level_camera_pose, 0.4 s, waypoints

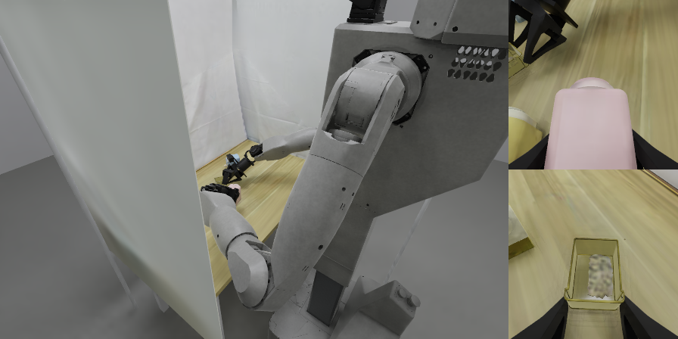R -143 779 1048, -76 54 -37, -43 1 90, 43. L -97 711 851, 34 57 75, 91 0 -42, 54. Base. Head 0 64. Camera 826, 0 57 83, 100 0 0
R464695512424554463457501590043 L476678463534557575591500458054 B500500500 E500500

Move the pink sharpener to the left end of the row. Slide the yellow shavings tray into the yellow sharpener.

R467695508431554451443501582032 L465671463525557578595500470043
